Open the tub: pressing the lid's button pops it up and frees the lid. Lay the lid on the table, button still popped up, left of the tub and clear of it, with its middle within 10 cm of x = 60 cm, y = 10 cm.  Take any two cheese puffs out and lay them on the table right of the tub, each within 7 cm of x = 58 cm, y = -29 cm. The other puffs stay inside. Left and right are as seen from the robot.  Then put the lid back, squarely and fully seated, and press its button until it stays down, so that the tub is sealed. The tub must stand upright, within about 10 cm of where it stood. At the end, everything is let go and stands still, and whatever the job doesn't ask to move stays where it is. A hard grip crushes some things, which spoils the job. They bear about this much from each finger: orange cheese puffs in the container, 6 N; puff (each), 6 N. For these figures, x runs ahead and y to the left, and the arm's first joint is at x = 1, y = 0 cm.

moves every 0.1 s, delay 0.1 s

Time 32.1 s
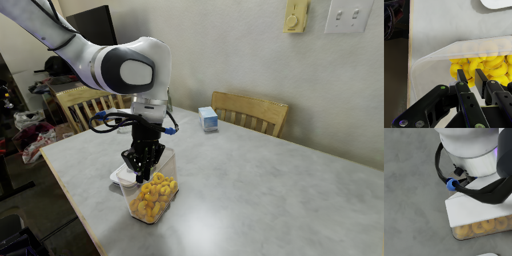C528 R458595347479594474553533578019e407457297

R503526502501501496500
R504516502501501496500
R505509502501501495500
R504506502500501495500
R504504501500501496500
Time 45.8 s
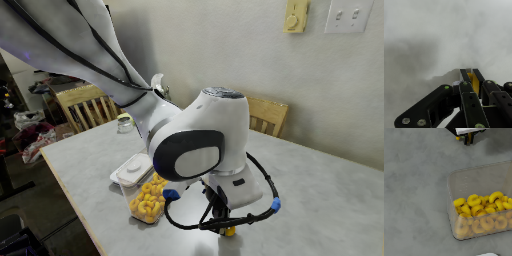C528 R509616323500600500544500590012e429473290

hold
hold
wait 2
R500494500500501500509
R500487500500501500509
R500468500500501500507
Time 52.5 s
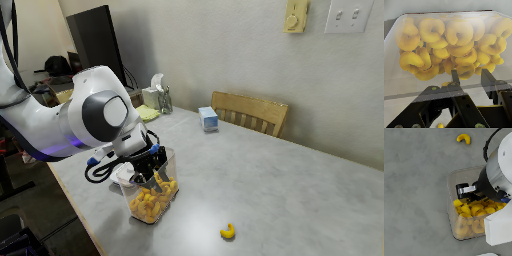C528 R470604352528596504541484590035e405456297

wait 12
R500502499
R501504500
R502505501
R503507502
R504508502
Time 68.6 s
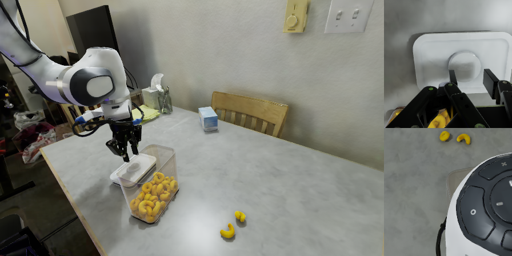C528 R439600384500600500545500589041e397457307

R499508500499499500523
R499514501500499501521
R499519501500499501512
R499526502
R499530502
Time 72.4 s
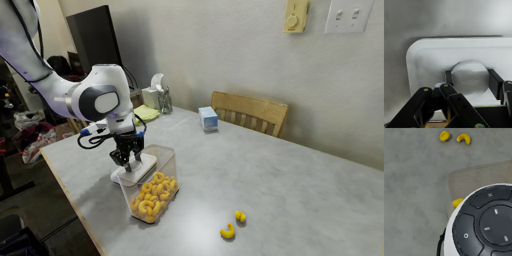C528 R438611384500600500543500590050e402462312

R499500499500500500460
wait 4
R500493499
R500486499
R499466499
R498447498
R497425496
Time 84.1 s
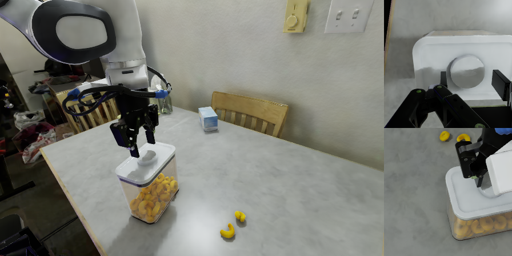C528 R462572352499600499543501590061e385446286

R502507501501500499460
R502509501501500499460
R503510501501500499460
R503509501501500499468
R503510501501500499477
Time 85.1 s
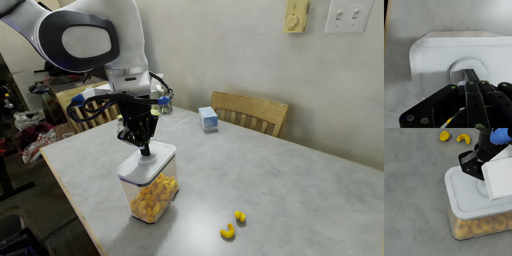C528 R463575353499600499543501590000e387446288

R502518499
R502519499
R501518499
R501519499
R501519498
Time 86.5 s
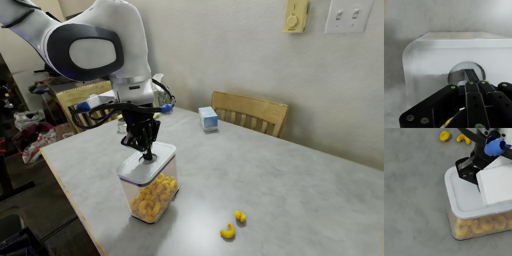C528 R463580354498600500543501590000e390448290

R499483499500500500540
R498474498500500500540
R495468496499500500540
R492455493499500500540
R490445491500500500536
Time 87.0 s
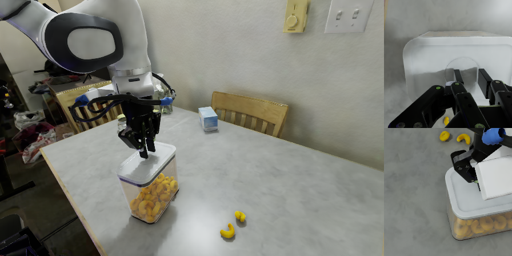C528 R464575354498600500543501590032e388447288

R490449491500500500527
R491457491500500500519
R493473491500500500510
R494486493
R496494494
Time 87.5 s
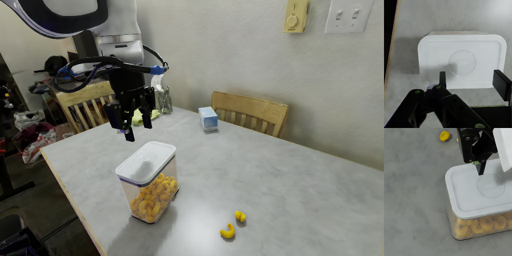C528 R462560353499600500543500590064e380444283

R497498494
R497498494
R497498494
R497498494
R498498495
R498498496
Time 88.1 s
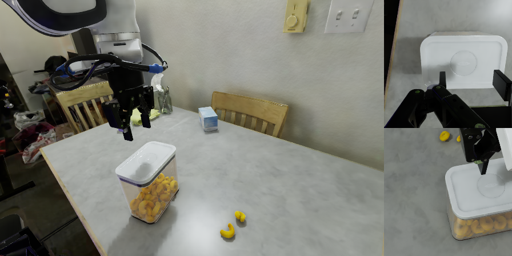C528 R461560352498600500543501590064e379444282

R499498497
R499499497
hold
hold
hold
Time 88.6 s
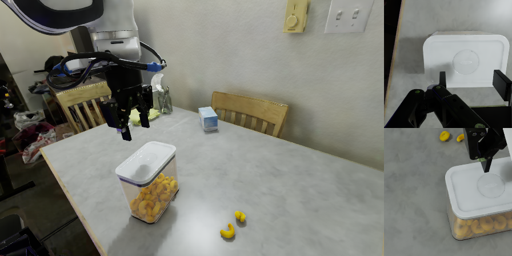C528 R461559351498600500543501590064e378444282

hold
hold
hold
hold
hold
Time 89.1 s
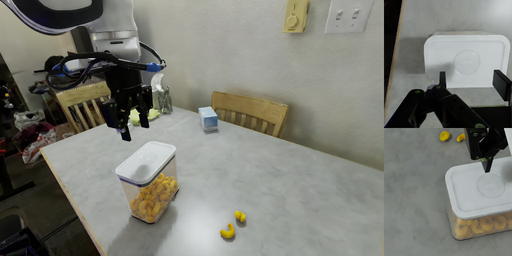C528 R461559351498600500543501590064e378444282

hold
hold
hold
hold
hold
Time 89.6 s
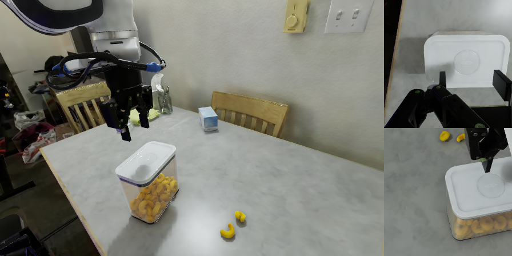C528 R461559351498600500543501590064e378444282

hold
hold
hold
hold
hold
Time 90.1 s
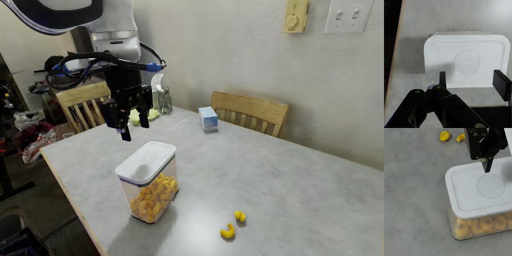C528 R461559351498600500543501590064e378444282

done
